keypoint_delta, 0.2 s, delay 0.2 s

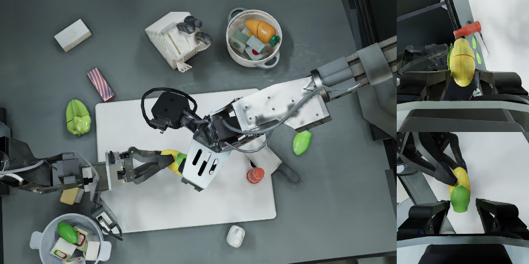R -8 731 91, -37 91 -16, 42 32 85, 42. L -56 738 101, 97 20 14, -23 93 29, 30. Camera 846, 0 98 20, 100 0 0

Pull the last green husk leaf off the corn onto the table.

R494498499491495497494500504 L500499500508471491494527508
